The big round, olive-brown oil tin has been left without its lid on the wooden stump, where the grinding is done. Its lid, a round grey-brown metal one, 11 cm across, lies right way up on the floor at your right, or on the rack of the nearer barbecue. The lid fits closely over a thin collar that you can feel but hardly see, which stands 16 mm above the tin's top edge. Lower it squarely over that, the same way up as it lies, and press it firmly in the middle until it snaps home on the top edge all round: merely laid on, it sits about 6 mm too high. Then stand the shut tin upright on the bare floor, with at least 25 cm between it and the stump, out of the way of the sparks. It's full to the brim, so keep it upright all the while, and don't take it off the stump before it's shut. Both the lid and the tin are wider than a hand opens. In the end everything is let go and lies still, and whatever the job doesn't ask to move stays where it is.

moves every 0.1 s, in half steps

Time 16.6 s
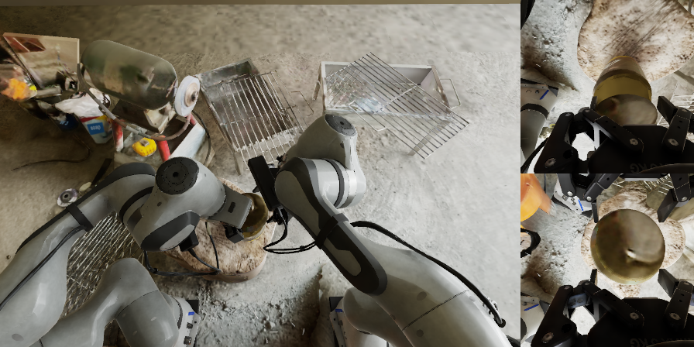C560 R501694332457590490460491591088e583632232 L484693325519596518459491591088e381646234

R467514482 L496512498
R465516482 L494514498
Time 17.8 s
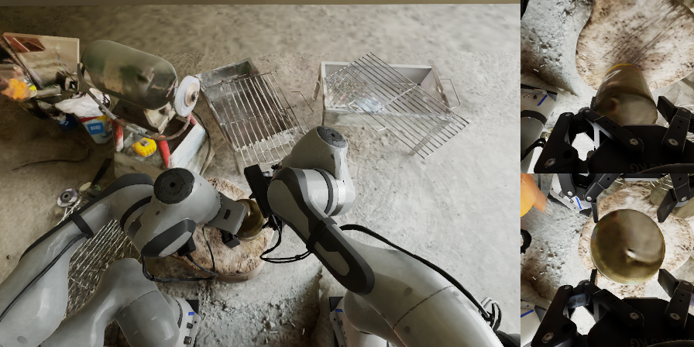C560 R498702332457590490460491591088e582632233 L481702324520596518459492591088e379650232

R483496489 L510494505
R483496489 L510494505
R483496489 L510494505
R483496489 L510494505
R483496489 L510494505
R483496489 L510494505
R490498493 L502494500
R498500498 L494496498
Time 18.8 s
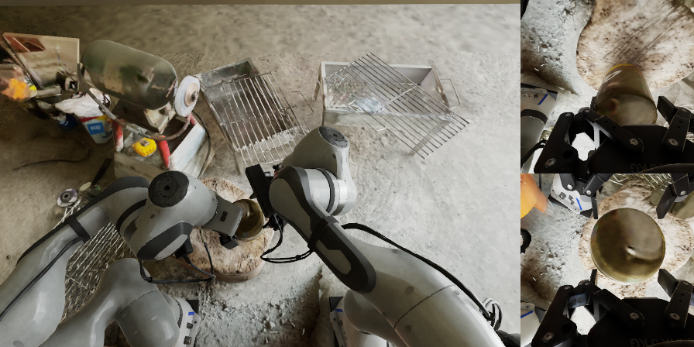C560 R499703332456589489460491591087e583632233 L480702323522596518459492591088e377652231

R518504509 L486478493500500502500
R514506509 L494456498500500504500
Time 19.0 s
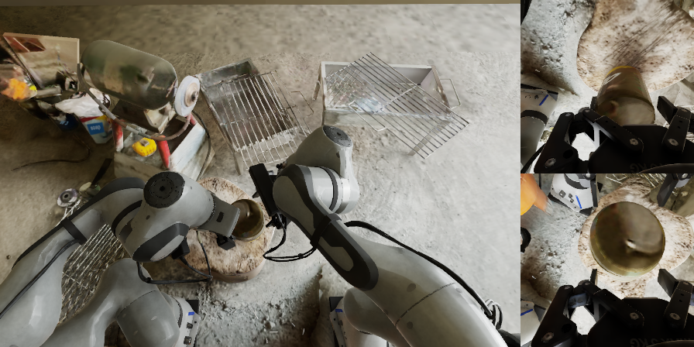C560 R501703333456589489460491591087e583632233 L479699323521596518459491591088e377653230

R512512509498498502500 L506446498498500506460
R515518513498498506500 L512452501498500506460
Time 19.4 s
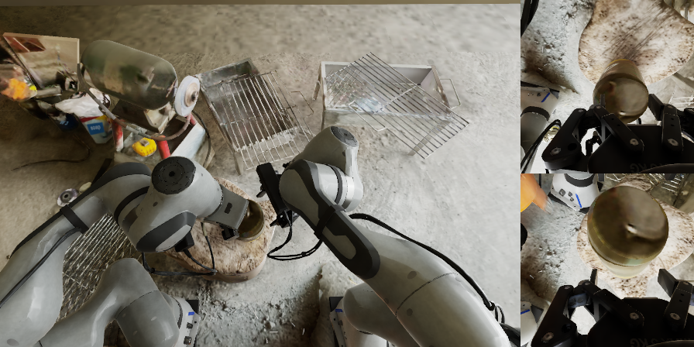C560 R503707335453587487460491591087e583630235 L483692324517597517460491591061e382646234

R498526504498500506500 L543494518496498504460
R496524504498500506500 L543496520498500504460
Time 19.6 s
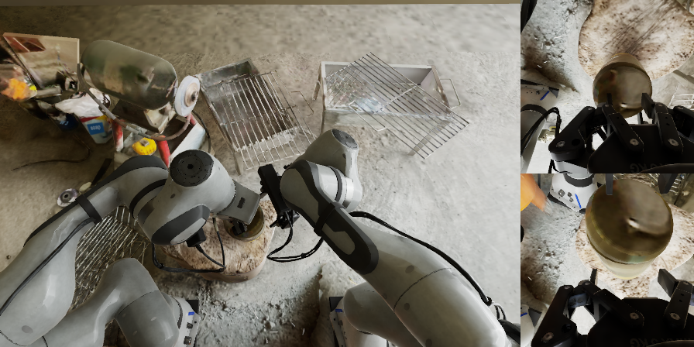C560 R503710335451586486460492591087e583630236 L488692326515598516460491591043e386640238

R496518502 L533498516498500504460
R498514502500498504500 L527500511500500504462
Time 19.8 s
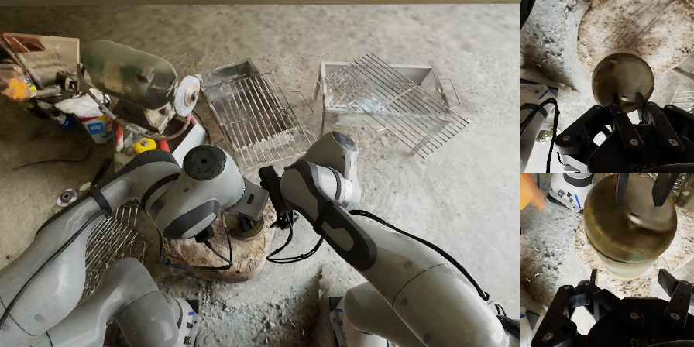C560 R503712335450586486460492591087e583629238 L491692327514598515460491591025e389637240

R498506502 L514504507500498502471
L504510504500498500480
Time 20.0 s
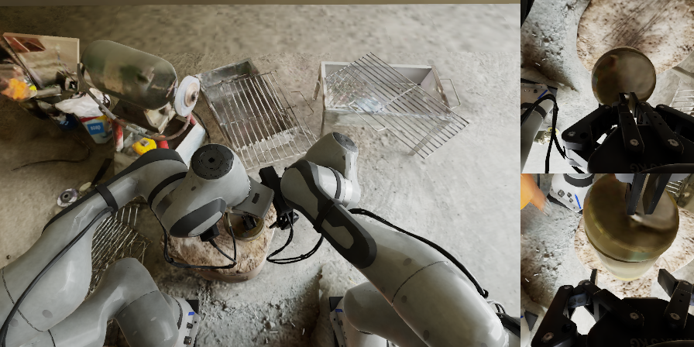C560 R503713335450585485460492591087e583629238 L492693328513598515460491591006e391635242

L500512502500500500489
L498514504
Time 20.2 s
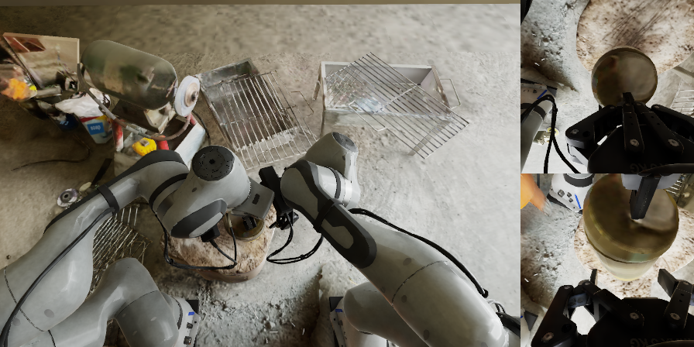C560 R503713335450585486459491591087e583629238 L493694328513598515460491591000e391635242

L494514502
L494518502
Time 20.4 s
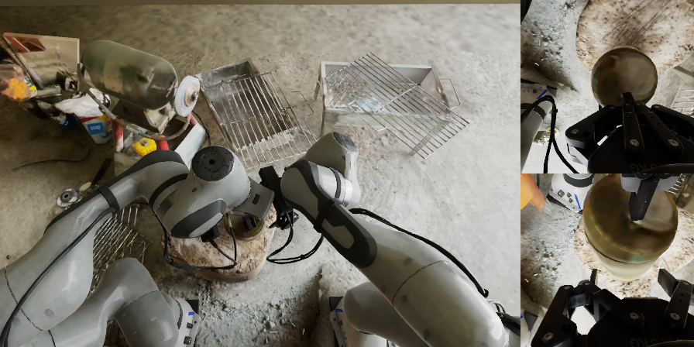C560 R503713335449585486460491591087e583629238 L493694328513598515460491591000e391635242

L492522500
L490522499
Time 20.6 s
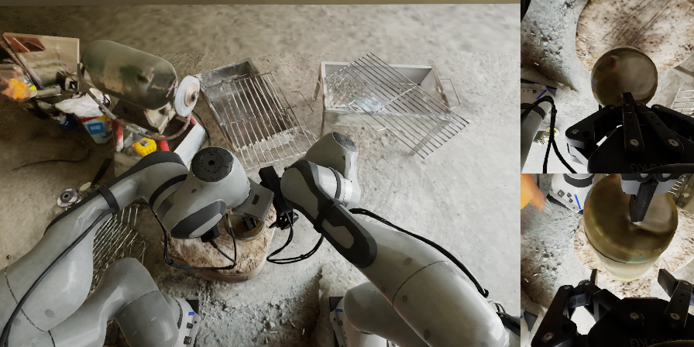C560 R503713335449585486460491591087e583629238 L493695328514598516460491591000e390635241

L488526499
L488530499
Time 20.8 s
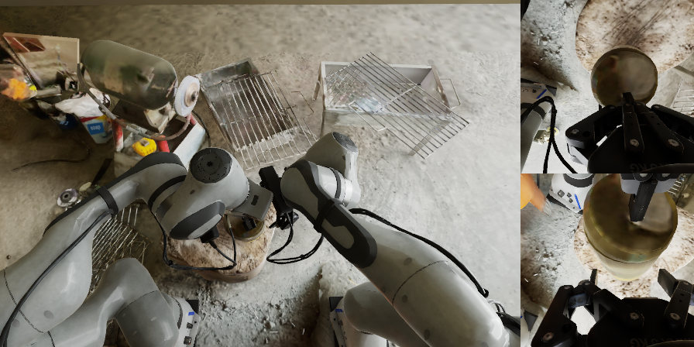C560 R503713335449585486459491591087e583629238 L492695328514598516460491591000e390636241

L488532499
L500500500500500500500
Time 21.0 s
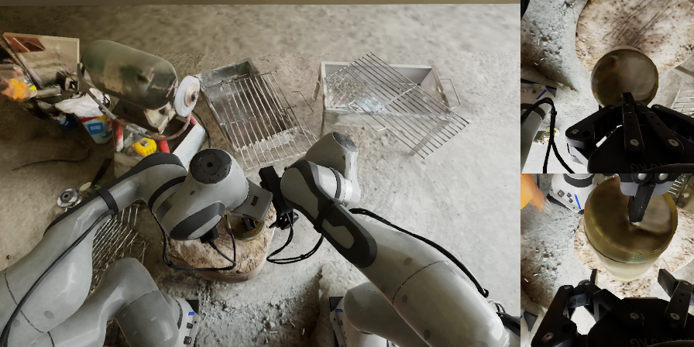C560 R503713335449585486459491591087e583629238 L492695328514598516460491591000e390636241

hold
L500498500
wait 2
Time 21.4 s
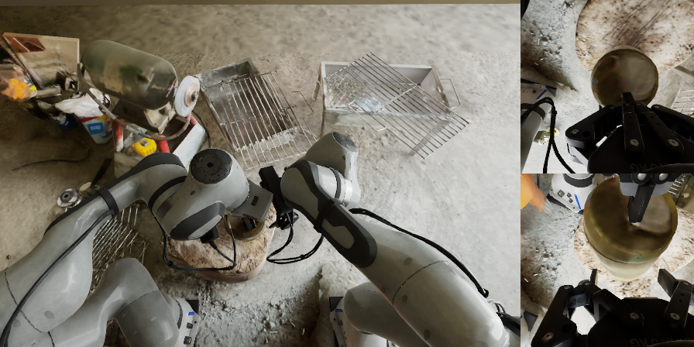C560 R503713335449585486459491591087e583629238 L493695328514598516460491591000e390636241

L494486498500500498540
L488474495500500496540
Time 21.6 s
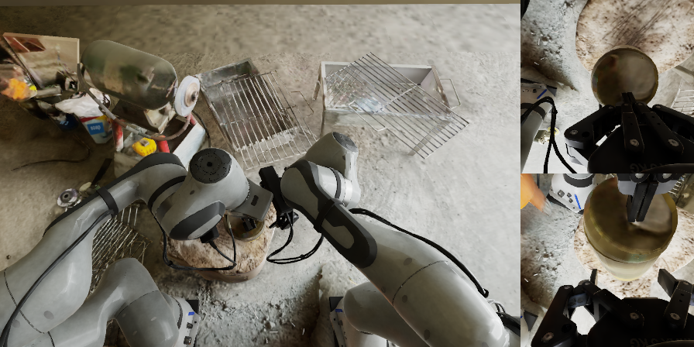C560 R503713335449585486459491591087e583629238 L492694328515598516460491591007e390636240

L471476488502500496540
L459490484502500496540
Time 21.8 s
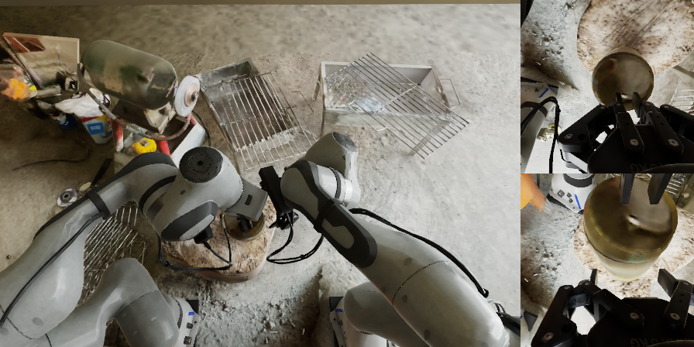C560 R503713335449585486459491591087e583629238 L489692327516597516460491591025e387639238

L451506483502500494540
L449508485502500494540
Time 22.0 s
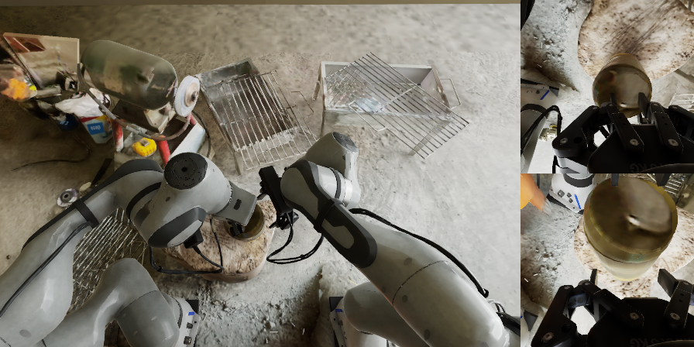C560 R503713335449585486459491591087e583629238 L485693325518597517460492591042e383644234

R498500500 L451524487502500494540
R496500498 L456538490504500494540
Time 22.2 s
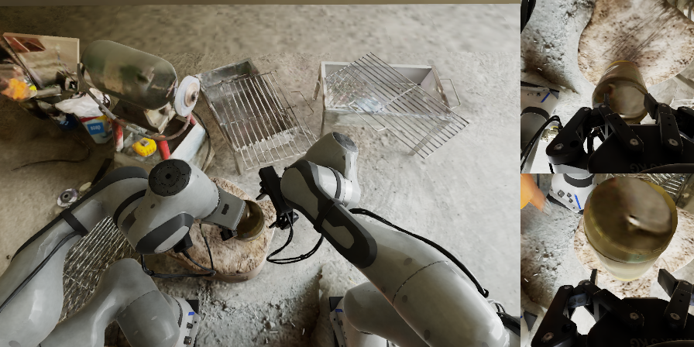C560 R503713335449585486459491591087e583629238 L481694324519597517460492591055e380649232

R494500498 L476550499502500494532
R494500498 L492544504502500496524
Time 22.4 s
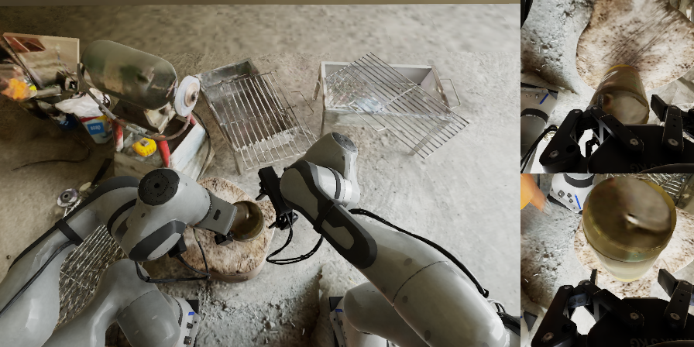C560 R502713335449585486459491591087e583629238 L478699323523596519460492591077e377654228

R494500498 L498548506500500500515
R496500498 L498542504500500502506
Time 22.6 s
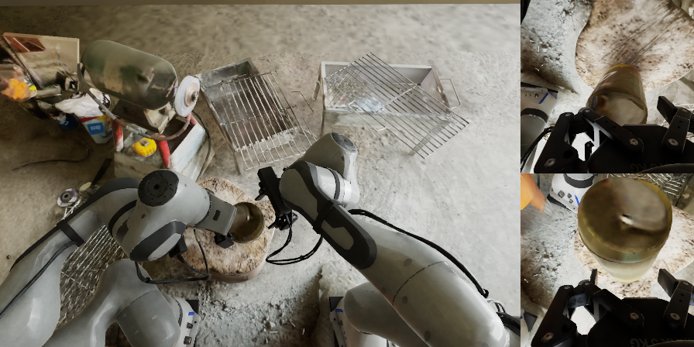C560 R502713335450585486459491591087e583629238 L478700324524595519460492591088e377655228

R496500500 L494548502
R496500500 L494556502
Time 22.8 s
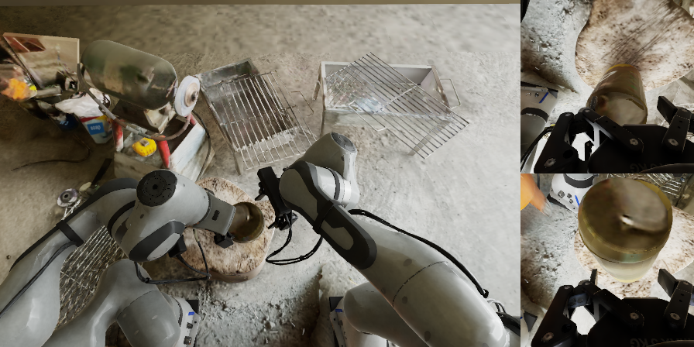C560 R502712335450585486459491591087e583629238 L478700324525595519460492591088e377655228

R496500500 L494562504
R500500500 L500500500500500500500
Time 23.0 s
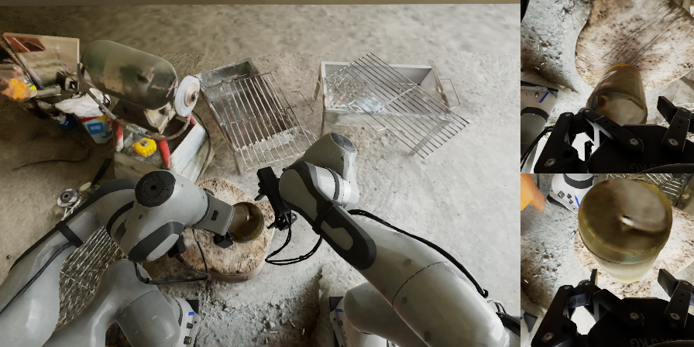C560 R502712335449585486459491591087e583629238 L478700324525595519460492591088e376656228

R500500500
L500500500
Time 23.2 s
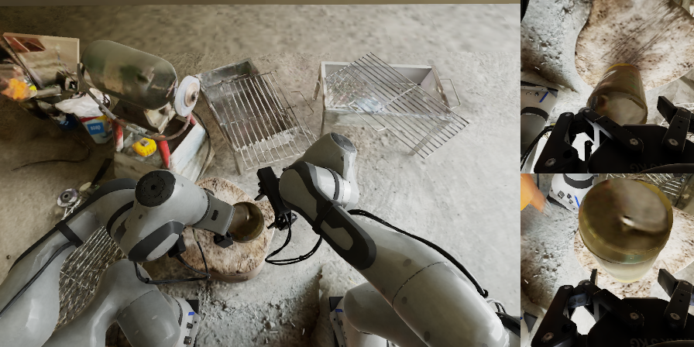C560 R502712335449585486459491591087e583629238 L478700324525595519460492591088e377656228

hold
hold
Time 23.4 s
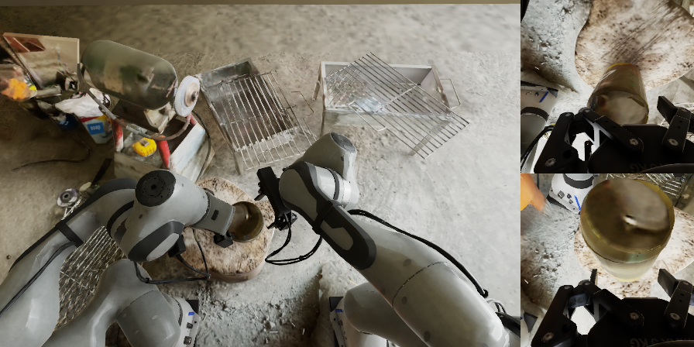C560 R502712335449585486459491591087e583629238 L478700324525595519460492591088e377656228

hold
hold
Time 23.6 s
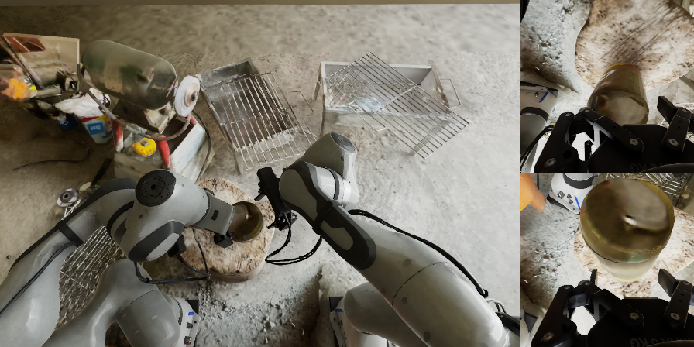C560 R502712335449585486459491591087e583629238 L478700324525595519460492591088e377656228

L498498498
L498494498
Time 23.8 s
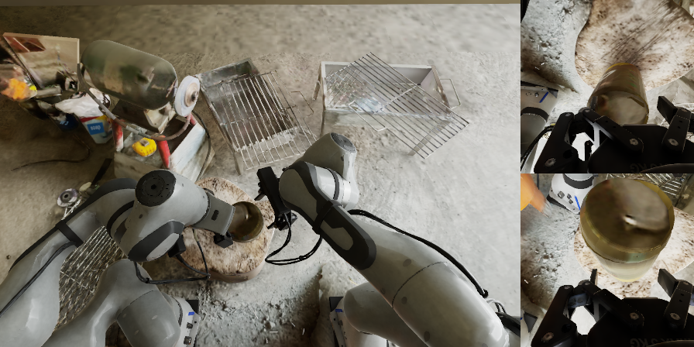C560 R502712335449585486459491591087e583629238 L478700324525595519460492591088e377656228

L498490498
L498486500
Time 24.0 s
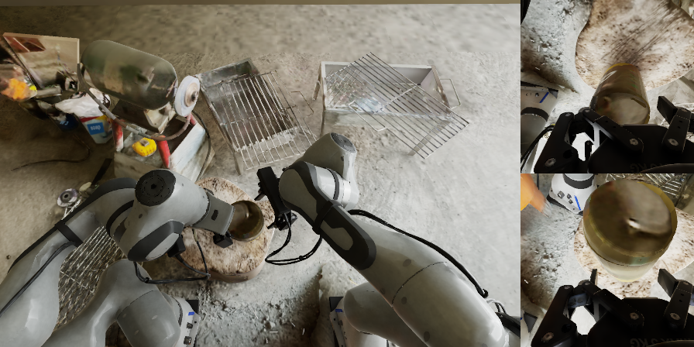C560 R502712335449585486460491591087e583629238 L478699324525595519460492591088e377656228

L496488496
L492490492500500504500
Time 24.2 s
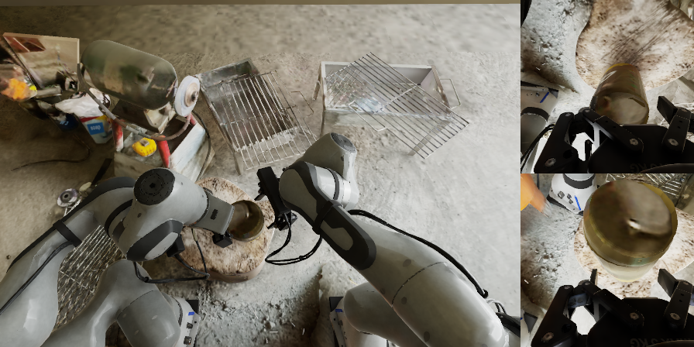C560 R502712335449585486459491591087e583629238 L477699323524595519460492591088e377656228

L493490490
L493492490
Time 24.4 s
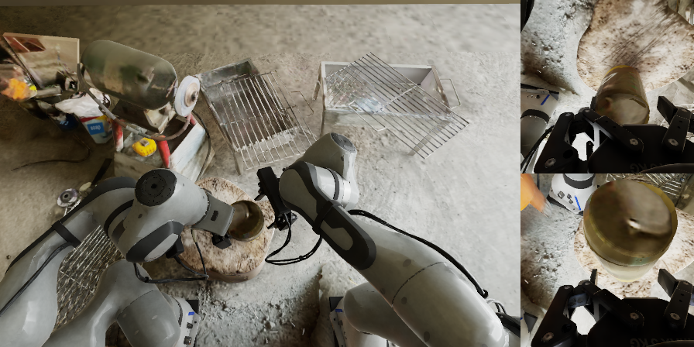C560 R502712335449585486459491591087e583629238 L477698322522596518460492591088e377656227

L493496490
L493498490
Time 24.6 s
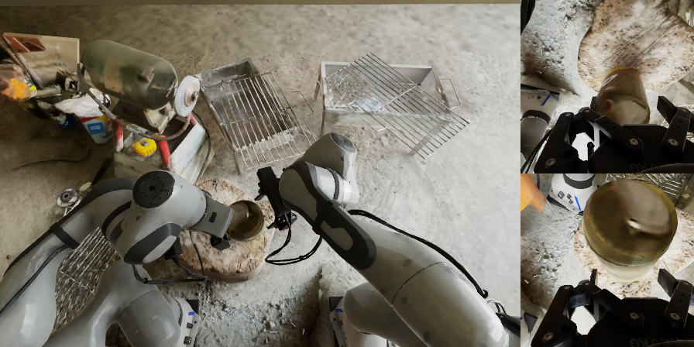C560 R502712335449585486459491591087e583629238 L476698321522596519460492591088e376657227

L496496494
L500498496
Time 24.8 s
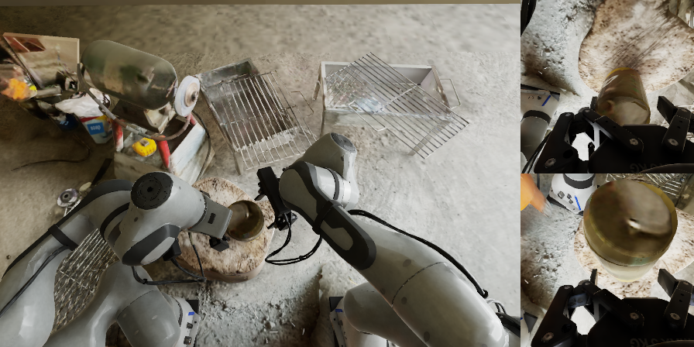C560 R502712335449585486459491591087e583629238 L476698321522596519460492591088e376658226

hold
hold
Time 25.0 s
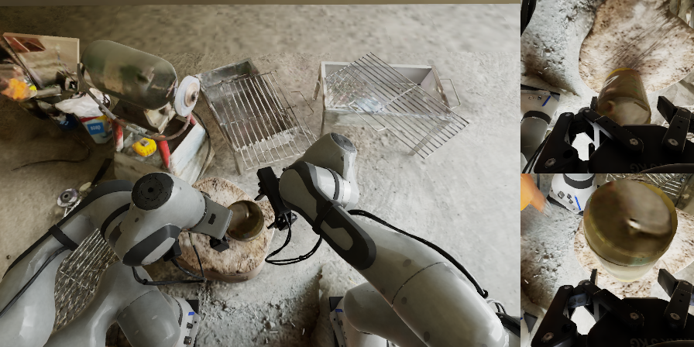C560 R502712335449585486459491591087e583629238 L476698321522596519460492591088e376658226

L500496500
L500496500
hold
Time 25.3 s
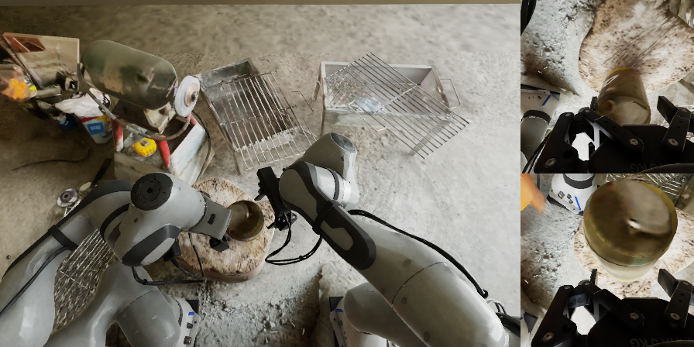C560 R502712335449585486459491591087e583629238 L476698321523596519460492591088e376658226

hold
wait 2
R498500500 L500510500
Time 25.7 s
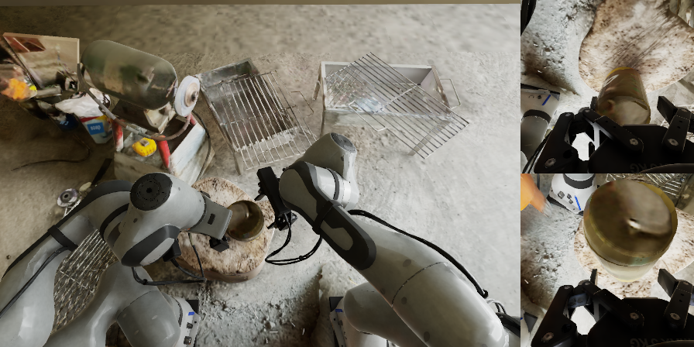C560 R502712335449585486459491591087e583629238 L476698321523596519460492591088e375658226

R494500498 L500522500
R496500500 L502538504
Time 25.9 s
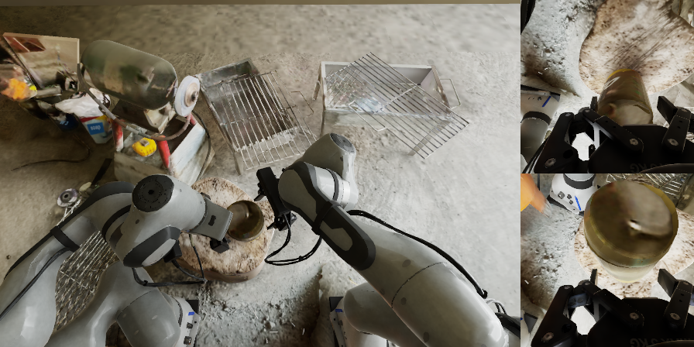C560 R501713335449585486459491591087e583629238 L476700320523596518460492591088e375659226

L502540506
L500530506
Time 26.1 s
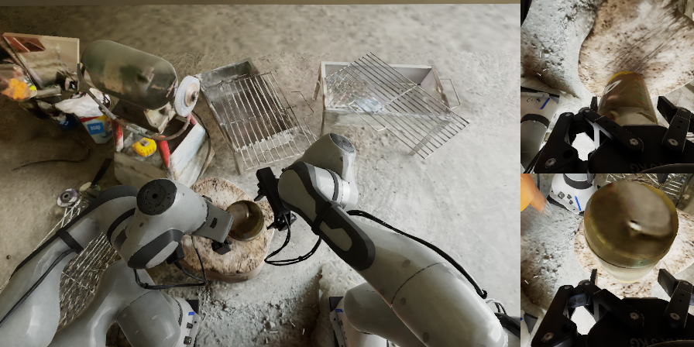C560 R501713334449585486459491591087e583629238 L476705321523596518460492591088e375659226

L500520508
L499518510
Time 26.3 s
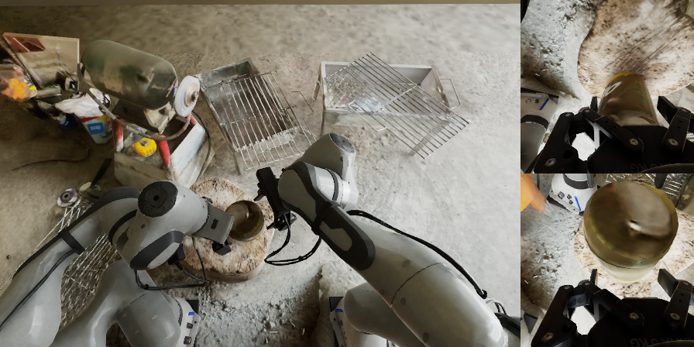C560 R501713335449585486459491591087e583629238 L476706321523596518460492591088e375659226

L501520510
L501518510
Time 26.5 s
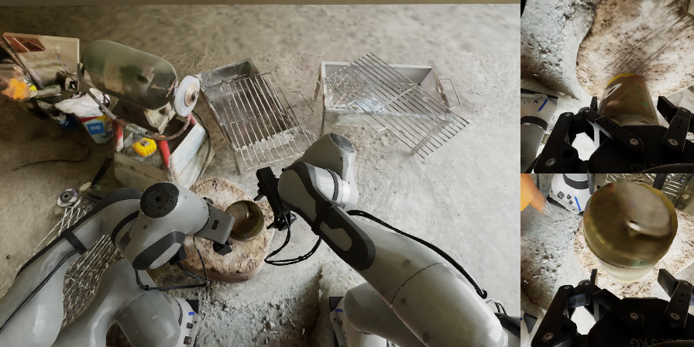C560 R501712335449585486459491591087e583629238 L477709322523595518460492591088e375659226

L500510508
L501508510
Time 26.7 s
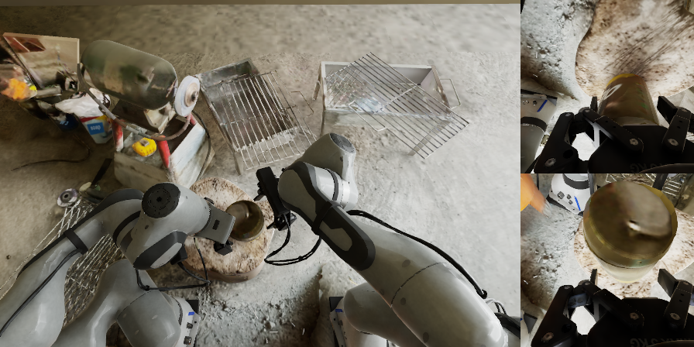C560 R501712335449585486460491591087e583629238 L477710322523595518460492591088e376658226

L503510512
L503514514
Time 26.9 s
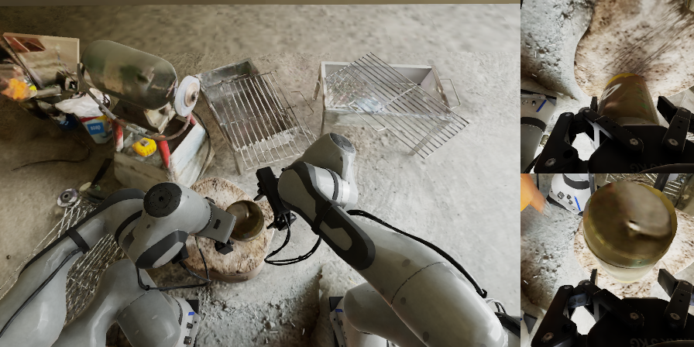C560 R501712335449585486460491591087e583629238 L477711323523596518460492591088e376657226

L501510512
L498502508
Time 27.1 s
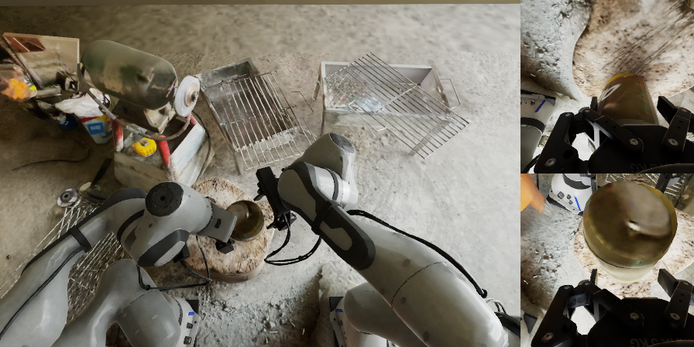C560 R501712335449585486459491591087e583629238 L478711323523595518460492591088e377657227

L498500504
L498500504
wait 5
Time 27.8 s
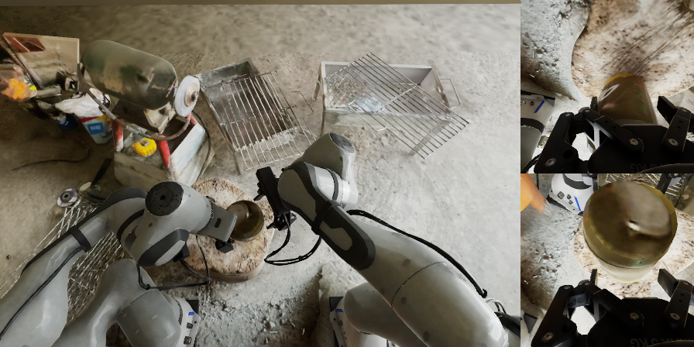C560 R501712335449585486459491591087e583629238 L477711324523596519460492591088e377656227

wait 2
R492500496 L508500504
R484500493 L516500509
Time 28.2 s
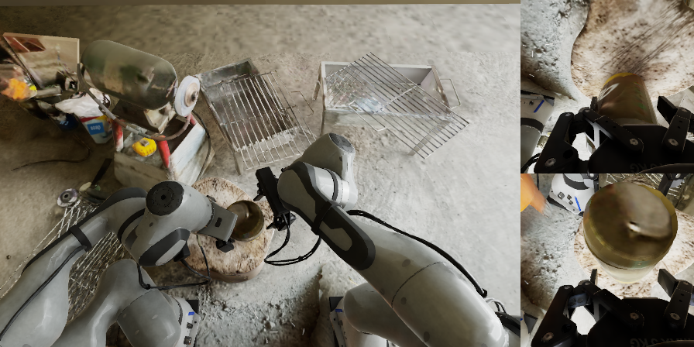C560 R501712334450585486459491591087e583629238 L478711324523595519460492591088e377656227

R484500493 L518500509
R488502495 L516500503
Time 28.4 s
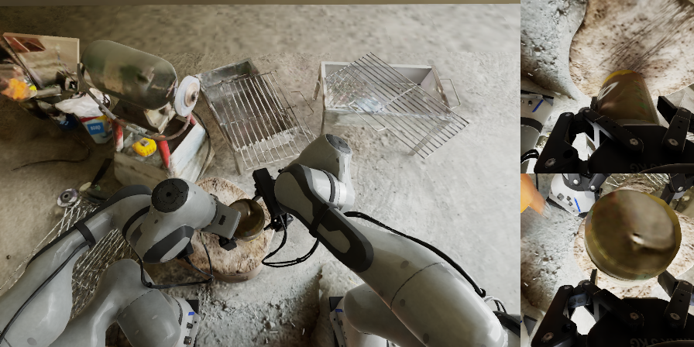C560 R499712334450585486460491591087e583629238 L480711326523596519460492591088e379652229

R490500495 L510500501
R486500493 L510500503
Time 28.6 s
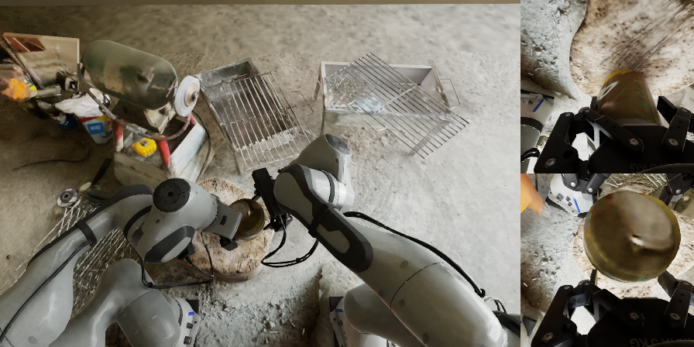C560 R499712334450585486460491591088e583629238 L480712325522596518460492591088e379652229

R486500491 L512498505
R485500489 L514498507
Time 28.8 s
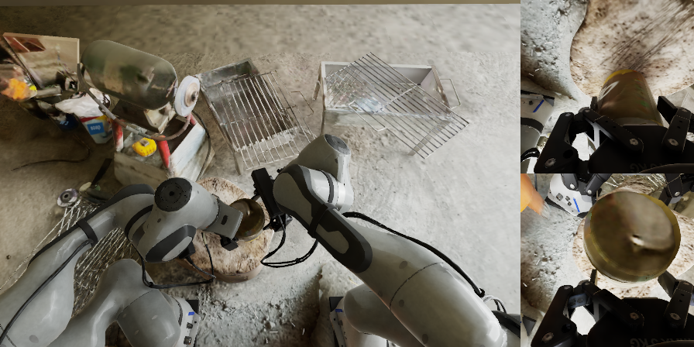C560 R498712334450585486460491591088e583629238 L480712325522596518460492592088e379651230

R483500487 L514498507
R479500487 L516498507
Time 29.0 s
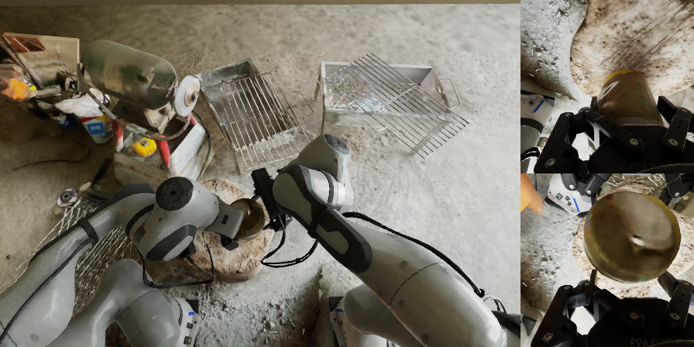C560 R498712334450586487460491591088e583629238 L480712325522596518461492592088e379650230

R477494485 L516490507
R477488485 L516484509
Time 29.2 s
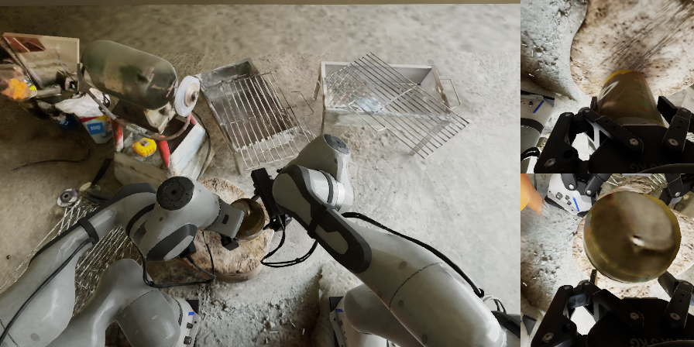C560 R498712334450586487460491591088e583629238 L480712326521596517461492592088e380650230

R475472485 L518470509
R475458483 L518456507
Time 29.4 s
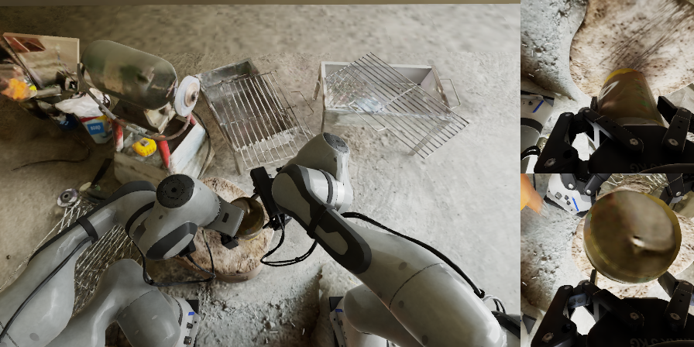C560 R498711335451586487460490591088e583629238 L480711326521596517460492591088e380650230

R477464481 L520464505
R479482479 L522482503
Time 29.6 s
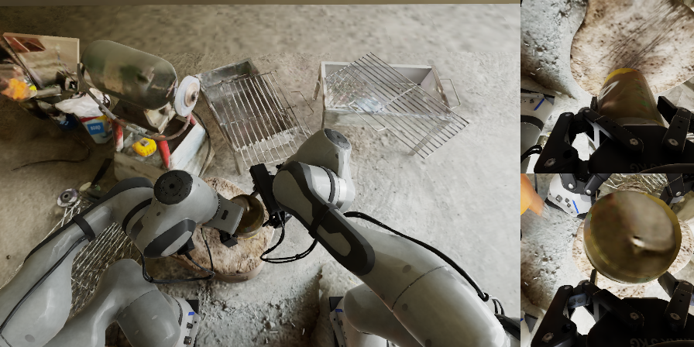C560 R498708335451586487460490591088e583629238 L480707326520596518460492591088e380650230

R479494479 L522494503502500494500
R479492481 L522492505504498494500
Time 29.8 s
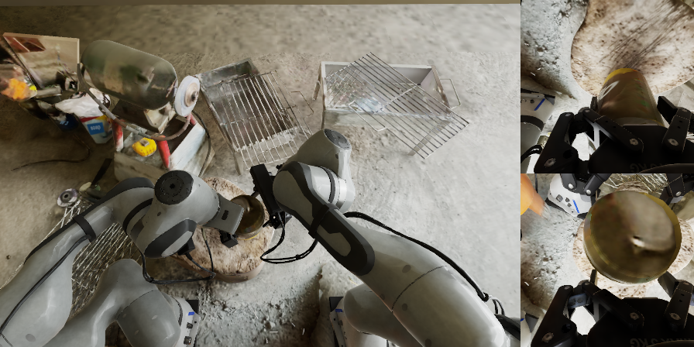C560 R498708335451586487460491591088e583629237 L480707326520596517460492591088e380649230

R477492481 L520490505504498494500
R477492481 L520490505504500494500
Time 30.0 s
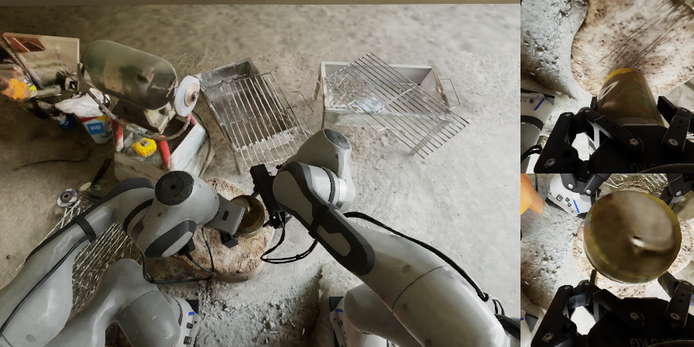C560 R498708335451586487460490591088e583629237 L480707326520596518460492591088e380649230

R477492481 L520490505502500494500
R477490481 L520490505502500494500
R499488482 L542488506502498494500
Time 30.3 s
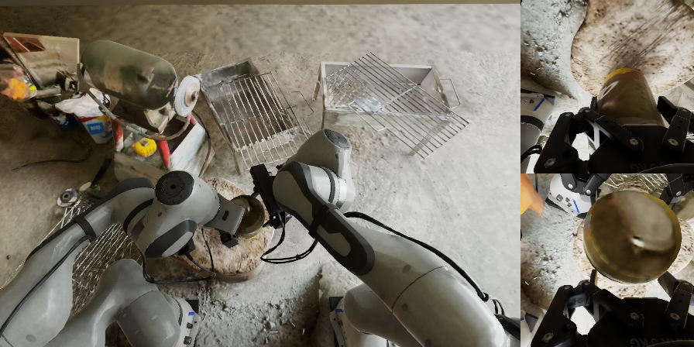C560 R499708335451586487460491591088e583629237 L481707326520596518460492591088e381649231

R519484483498496504500 L562484507504498494500
R541482486498496504500 L586482510504496494500
